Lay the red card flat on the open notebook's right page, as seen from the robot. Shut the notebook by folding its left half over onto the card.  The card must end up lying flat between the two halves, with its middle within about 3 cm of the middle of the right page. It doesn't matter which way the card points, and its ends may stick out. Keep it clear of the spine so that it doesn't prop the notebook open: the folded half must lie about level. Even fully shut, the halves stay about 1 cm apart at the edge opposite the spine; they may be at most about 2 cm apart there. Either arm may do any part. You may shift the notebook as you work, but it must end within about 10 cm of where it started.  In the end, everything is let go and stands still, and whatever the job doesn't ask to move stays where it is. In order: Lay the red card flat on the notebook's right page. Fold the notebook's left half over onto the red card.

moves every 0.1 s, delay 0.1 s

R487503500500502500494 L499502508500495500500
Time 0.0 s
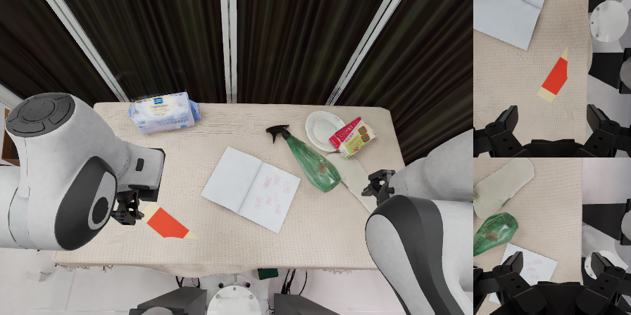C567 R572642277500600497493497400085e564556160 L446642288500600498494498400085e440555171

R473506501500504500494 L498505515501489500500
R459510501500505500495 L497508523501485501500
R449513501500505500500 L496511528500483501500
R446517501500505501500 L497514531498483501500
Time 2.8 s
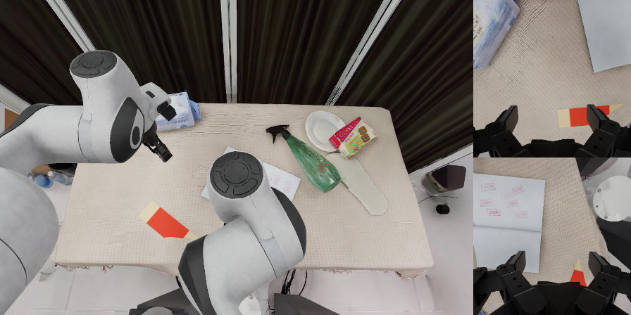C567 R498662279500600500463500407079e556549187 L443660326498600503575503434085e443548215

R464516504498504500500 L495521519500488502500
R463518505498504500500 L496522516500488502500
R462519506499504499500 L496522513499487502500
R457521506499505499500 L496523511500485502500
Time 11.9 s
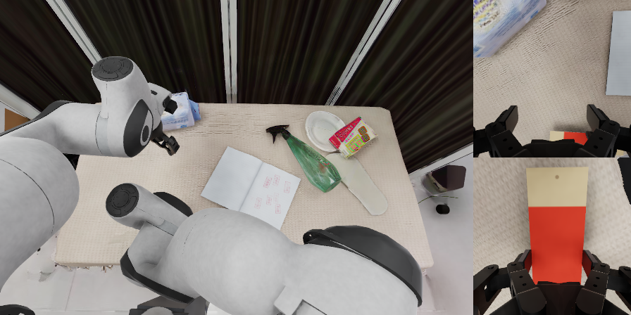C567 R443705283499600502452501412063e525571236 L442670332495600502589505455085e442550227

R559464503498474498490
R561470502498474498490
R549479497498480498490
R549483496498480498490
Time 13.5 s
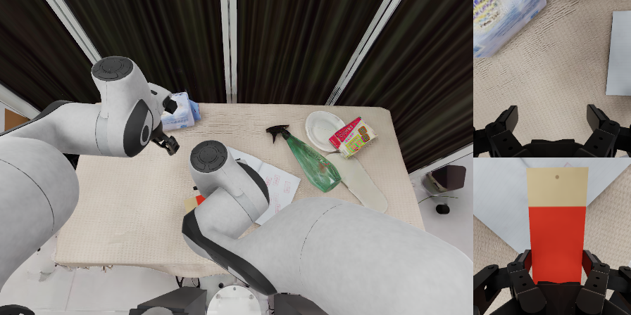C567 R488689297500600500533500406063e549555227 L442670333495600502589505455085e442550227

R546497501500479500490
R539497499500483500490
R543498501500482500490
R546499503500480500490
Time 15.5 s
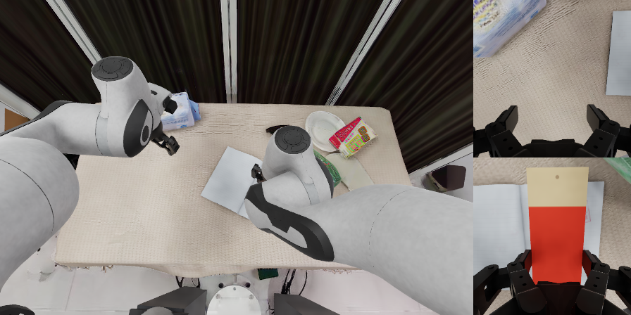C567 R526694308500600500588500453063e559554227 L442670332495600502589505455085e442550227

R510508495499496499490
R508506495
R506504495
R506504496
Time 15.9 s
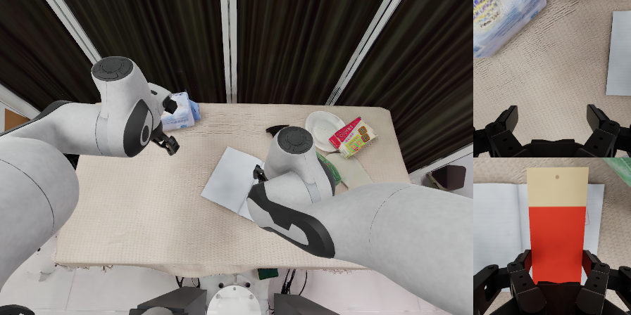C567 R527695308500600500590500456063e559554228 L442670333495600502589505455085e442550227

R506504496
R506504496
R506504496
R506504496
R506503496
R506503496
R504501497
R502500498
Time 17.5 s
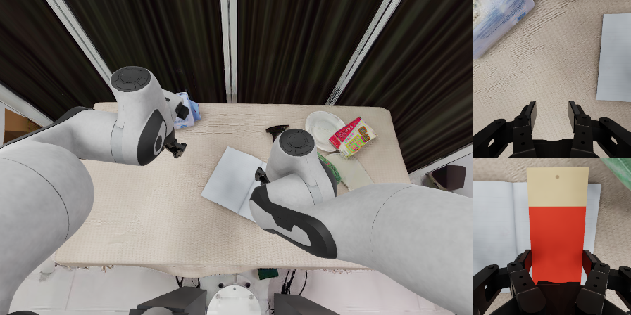C567 R529697307500600499590499457063e559554228 L450674330495600503590505457034e443551227

L538536500
L533535502
L528531503
L522528504
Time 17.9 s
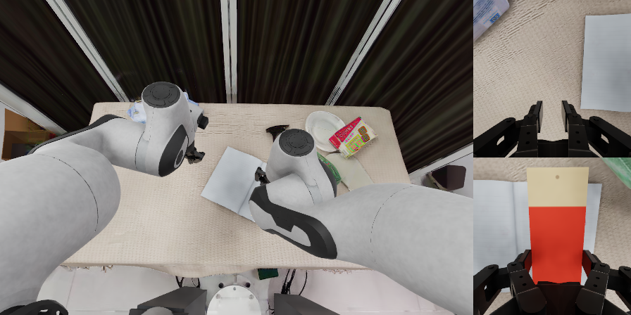C567 R529697307500600499591499458063e559554228 L461682328495600503590506457025e445552231

L517524505
L513522505
L511520505
L510518505499499500500
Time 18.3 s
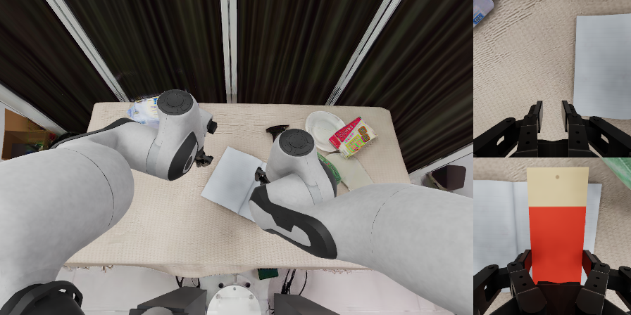C567 R529697307500600499591499458063e559554228 L466686327495600503590505457025e446553234

L510517505
L510517505
L510517505
L508516505
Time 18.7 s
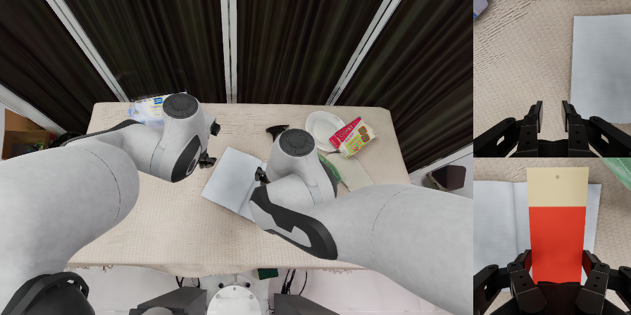C567 R529696307500600500591499458063e559554228 L468689327495600503590506457025e446554236

L506514506
L504512506
L503511506
L503510506
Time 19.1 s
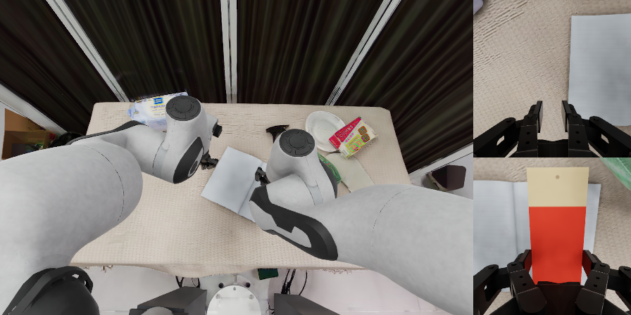C567 R529696307500600500591499458063e559554228 L469690326495600503590505457025e446554237

L503510506
L503510506
L503510506
L503509506
L502506507
L501503507
L500500506
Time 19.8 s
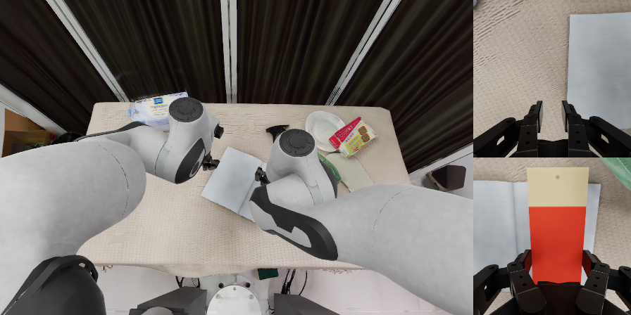C567 R529696307500600500590499457063e559554228 L470693327496600502590505457025e446555240

L499498504
L499497503
L498497502
L498497502
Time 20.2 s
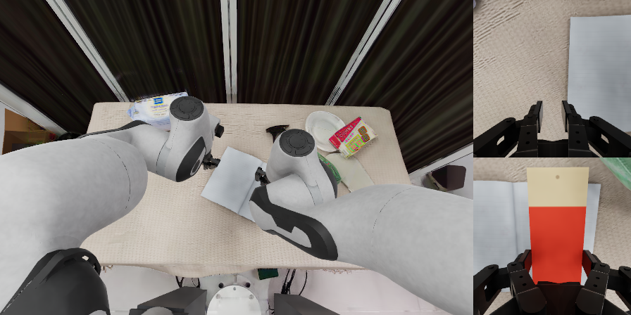C567 R529696307500600500590499457063e559554228 L470693328496600502590505457025e447556241

L498498501
L499498501
L499498501
L499498501
L499498501
L499498500
L499498500
L499498500
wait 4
R501515501 L499512498
R503530501500501500490 L499524498
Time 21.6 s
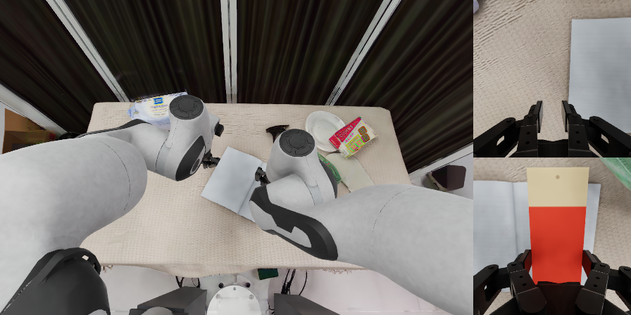C567 R529696307501600500590499457063e559554228 L470693328496600503590505457025e447556241

R504537502 L500530498
R503542503 L502537499
R502541504 L502537500
R501534505 L502532501
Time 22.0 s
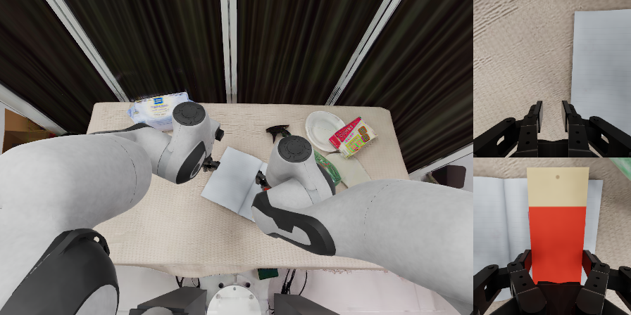C567 R530703306501600499590498457063e559557233 L470700327495600502590506457025e447558246

R499526506 L502526502
R498519507 L502521503
R497513509 L502513504
R497510509502501501519 L502510504
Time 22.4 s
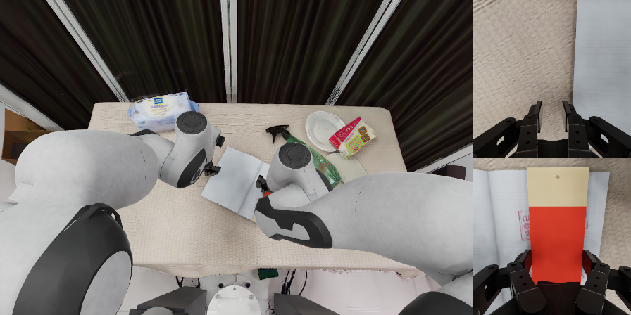C567 R531710305501600498590499456063e560559238 L470708327495600501590505457025e447562251

R497508510502501501519 L501509504
R497510509501500501519 L501508503
R497513508501500500512 L501507503
R497515508 L501506503
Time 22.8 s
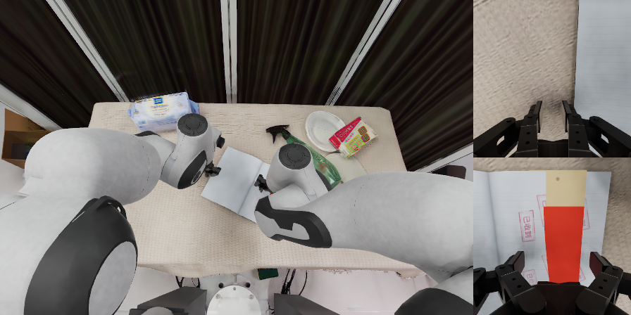C567 R531711305500600499590499456081e559560239 L470711327495600501590505457025e448563253

R497516508 L502505503
R497516509 L502505503
R498515509 L502504503
R498512510 L502504503
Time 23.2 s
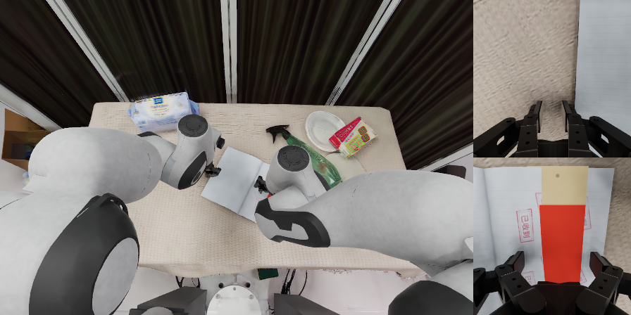C567 R531713305501600499590499456082e559561240 L470712327495600501590505457025e448564254

R498510510 L502504503
R498509510 L502504503
R497508509 L502504503
R497508509 L502504503
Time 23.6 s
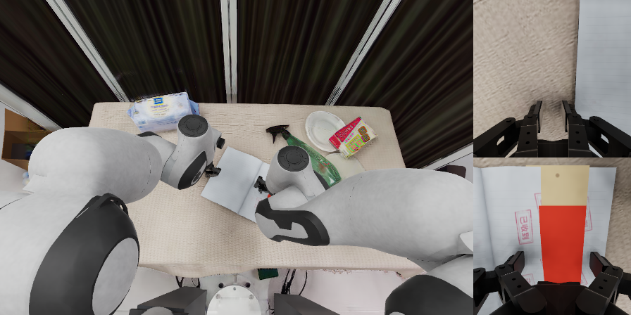C567 R531714305500600499590499456082e559561241 L470712327495600501590505457025e448564254

R497508509 L502504503
R498508509 L502504503
R498508509 L502504503
R498507508 L502504503
R498506507 L502504503
R498505506 L502504503
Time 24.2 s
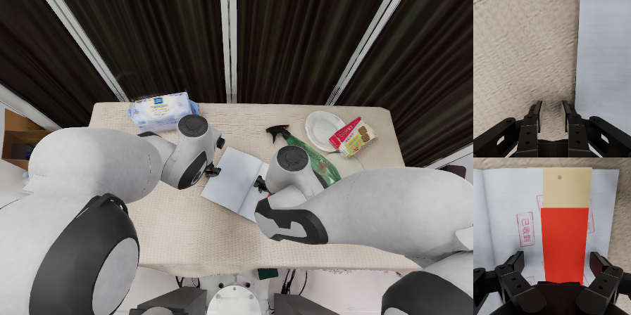C567 R530714306500600499590499456082e559562242 L470712327495600501590505457025e448564254

R499505506 L502504503
R499505505 L502504503
R499505504 L502504503
R499505504 L502504503
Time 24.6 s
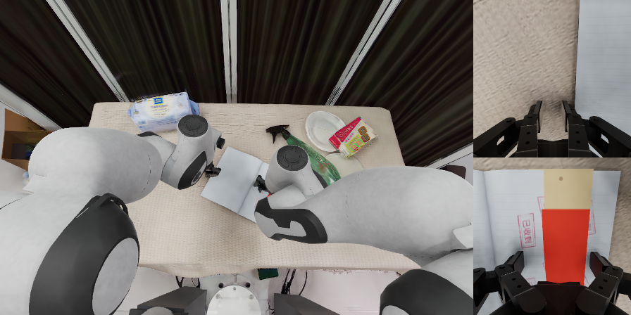C567 R530714306500600499590499456082e558562242 L470712327495600501590505457025e448564254

R499504504 L502504503
R499504504 L502504503
R499504504 L502504503
R499504504 L502504503
R499504504 L502504503
R499504504 L502504503
R499504503 L502504503
R499504502 L502504503
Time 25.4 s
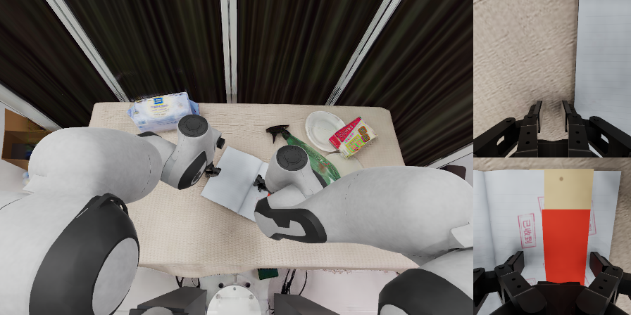C567 R530715307500600500590500456082e558562243 L470712327495600501590505457025e448564254

R500503501 L502504503
R500503501 L502504503
R500503501 L502504503
R500503501 L502504503
R500503501 L502504503
R500502501 L502504503
R500502501 L502504503
R500502501 L502504503
R500503501 L502504503
R500503501 L502504503
R500502501 L503501500
R500502501 L504499496
R500502501 L506499495
R500502501 L509499494
R500502501 L511499493
R500502501 L512499493
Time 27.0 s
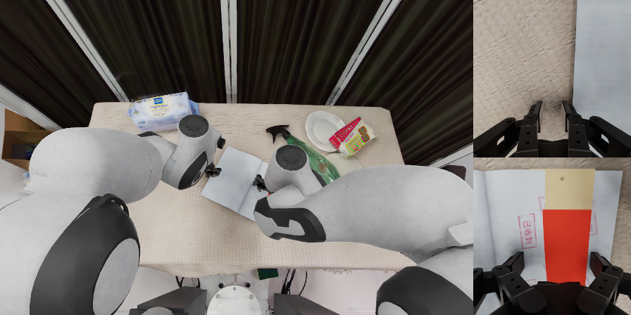C567 R530715307501600500590499456082e558563243 L470712327495600501590505457025e448564254

R500502501 L512499492
R500502501 L512499492
R500502500 L513498491
R500502500 L514498491
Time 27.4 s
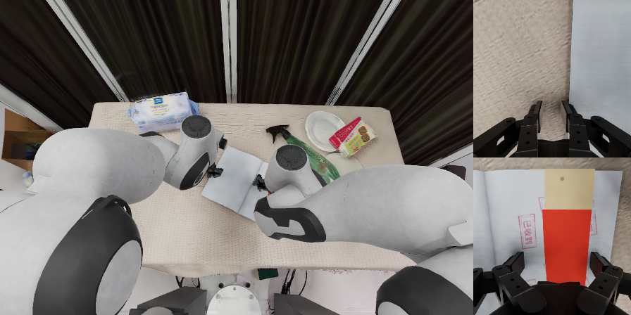C567 R530715307501600500590499456082e558563243 L471712327494600501590506457025e449564254

R500502500 L513496491500500497500
R499502500 L511495491499500495500
R499502500 L510490492497500490500
R499502500 L510485492495500486500
R499502500 L510478492492500480500
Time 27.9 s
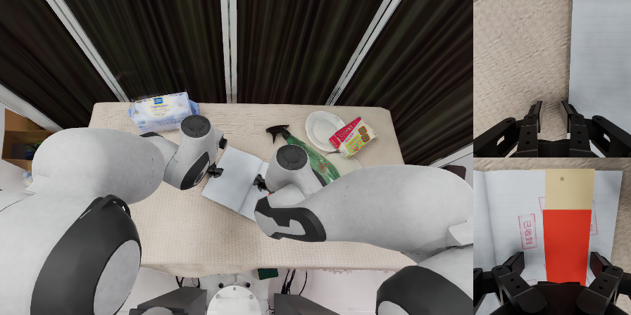C567 R530715307501600500590499456082e558563243 L472711327497600500590503457025e447564254

R498502500 L511472491490500477500
R498502500 L514464490489501475500
R498502500 L517458488489501475500
R498502500 L522455486490501475500
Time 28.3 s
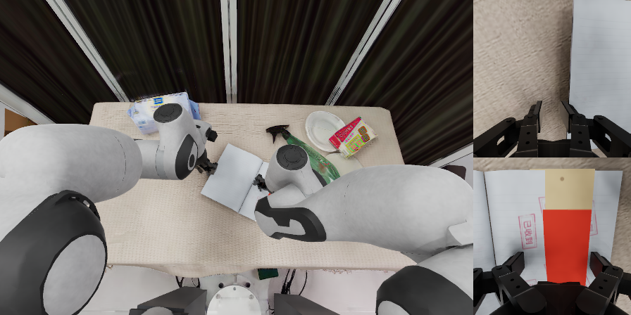C567 R530715307501600500590499456082e558563243 L472706327517598491589480459025e440563253

R498502500 L527453484490501476500
R498502500 L532455482491501477500
R498502500 L535457481491501478500
R498502500 L538461479492501479506
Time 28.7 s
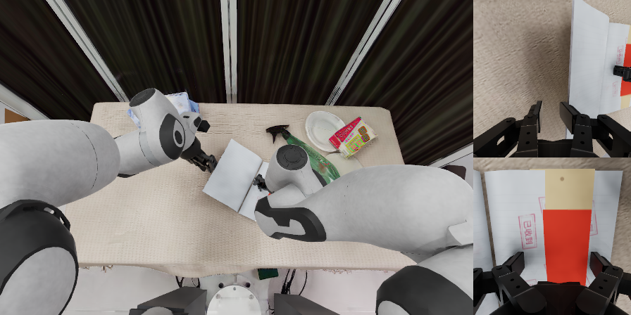C567 R530715307501600500590499456082e558563243 L476695324537591481583458463025e435560249

R498502500 L540464479493501479506
R498502500 L540469479494501480511
R498502500 L538473480495500482505
R498502500 L529478484497500485500
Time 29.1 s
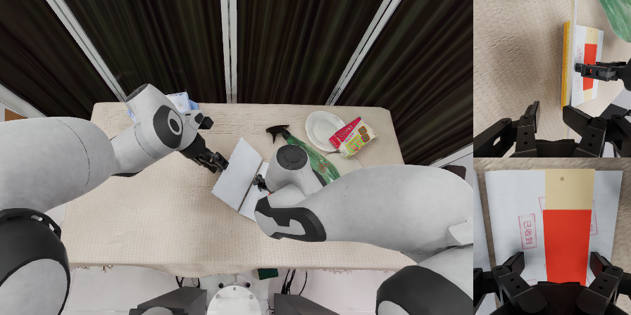C567 R530715307501600500590499456082e558563243 L486687320552581473574442467034e435559247

R498502500 L524480487498500487500
R498502500 L520482489498500489500
R498502500 L519482489499500490500
R498502500 L516484491499500491500
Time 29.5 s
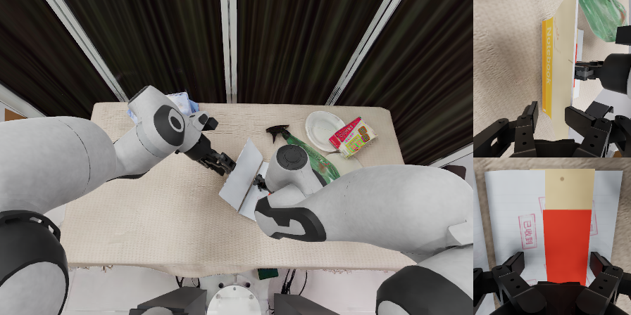C567 R530715307501600500590499456082e558563243 L492684317559575470569434469036e435559247

R498502500 L515482491500499493500
R498502500 L514480492501499494500
R498502500 L511480493502499495500
R498502500 L508480494502499495500
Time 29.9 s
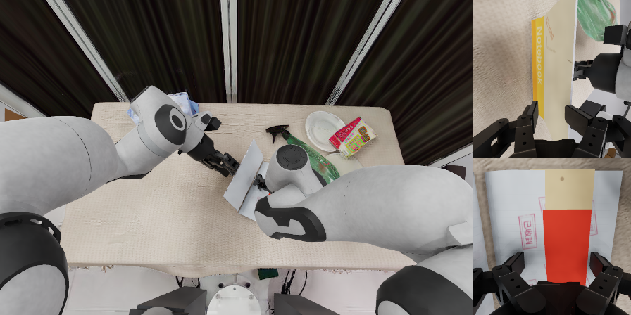C567 R530715307501600500590499456082e558563243 L495682315561573468566431470036e435559246

R498502500 L506483495502499496500
R498502500 L504487495502499496500
R498502500 L504490495502499496500
R498502500 L504491495501499496500
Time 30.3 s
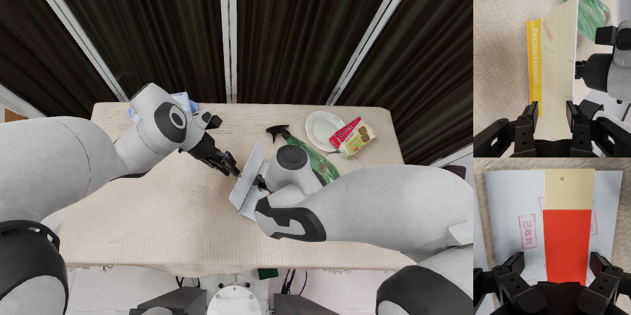C567 R530715307501600500590499456082e558563243 L496679315561573468566431470036e436558245

R498502500 L504491495501499496500
R498502500 L504491495501499496500
R498502500 L504491495501499496500
R498502500 L504491495501499496500
R498502500 L503492495502499497500
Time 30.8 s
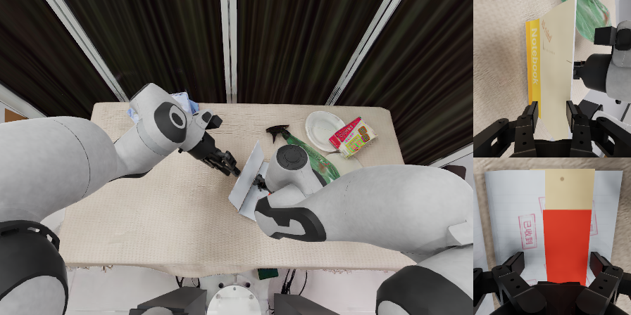C567 R530715307501600500590499456082e558563243 L496679315562572468565430470036e436558245

R498502500 L501494495
R498502500 L499497494
R498502499 L499498495
R498502499 L499499495
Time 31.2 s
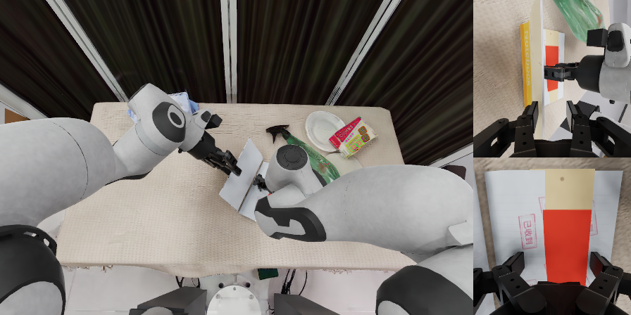C567 R530715307501600500590499456082e558563243 L497677315564571469564429470036e436557244

R498502499 L499500496
R498502499 L499500496
R498502499 L499500496
R498502499 L499500496
R498502499 L499500496
R498502499 L499500496
R498502499 L499500497
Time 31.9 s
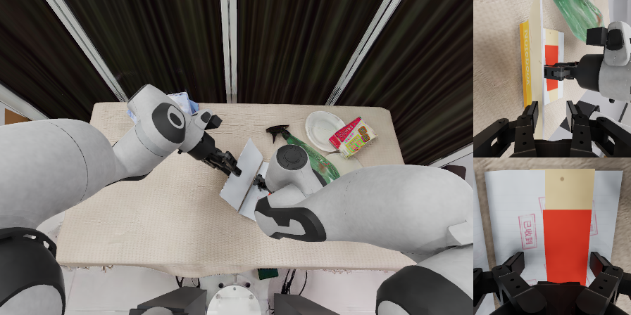C567 R530715307501600500590499456082e558563243 L497677314564571469564429470036e436557243

R498502499
R498502499
R498502499
R498502499 L500501502
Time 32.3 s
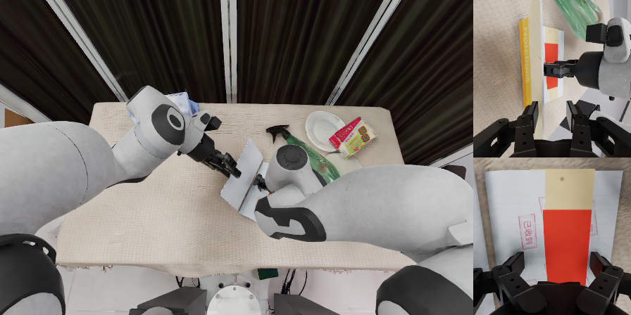C567 R530715307501600500590499456082e558563243 L497677313564571470564430469036e437556242

R498502499 L501501502
R498502499 L501501502
R498502499 L501501502
R498502499 L501501502
R498502499 L501501502
R498491499 L501501502
R498480499 L501501502
R504467497 L502501501501500503500
R511454492 L503502500503500507500
R518444486 L504502499504500510500
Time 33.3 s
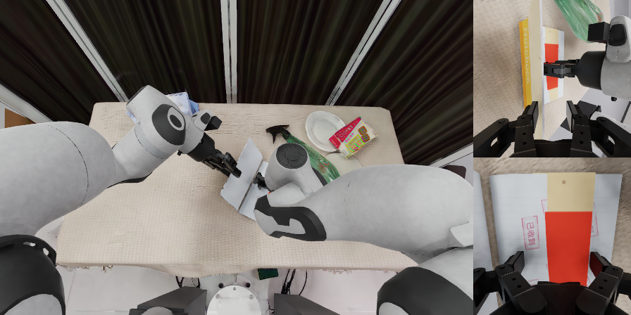C567 R530713309500600501590500456082e558562242 L497677314563572471565430469036e437556242

R527440479 L504503496504500513493
R534441472 L504503493504500515493
R538445465 L503505492505501516494
R531457465 L500504492504501514500
